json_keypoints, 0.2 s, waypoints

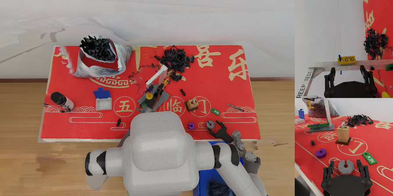R 182 -373 43, 79 57 -21, 59 -81 1, 65. L 376 -55 230, 83 -56 0, -4 -5 -100, 71. Camera 0 44 1200, 32 -1 -95, -5 -100 0
{"right": {"points": [86.5, -442.0, 68.6, 156.7, -339.1, 42.4, 206.5, -407.8, 43.6]}, "left": {"points": [276.0, 11.4, 231.1, 374.1, -57.4, 185.1, 377.5, -53.1, 275.9]}}

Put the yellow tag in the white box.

{"right": {"points": [86.5, -442.1, 68.5, 156.5, -339.0, 42.3, 206.5, -407.8, 43.4]}, "left": {"points": [276.1, 11.2, 231.2, 374.0, -57.6, 184.6, 377.8, -53.3, 276.0]}}
